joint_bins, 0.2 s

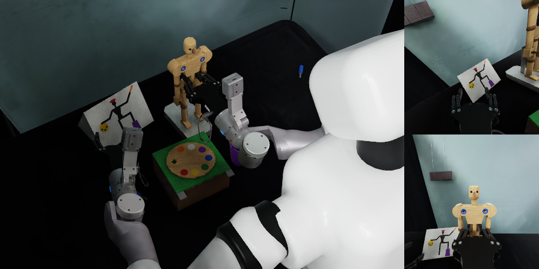R joints 41 14 -77 -78 33 -18 -61, 563 34 214, 98 13 14, 13 -99 1, 23. L joints -11 35 26 -82 -17 -6 3, 563 265 94, 96 -21 -16, -25 -92 -30, 72. Camera -246 435 1118, 55 -29 -79, -46 -89 1

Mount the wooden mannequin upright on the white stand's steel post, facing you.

127 126 128 132 127 125 129 42 128 128 128 128 128 128 128 255
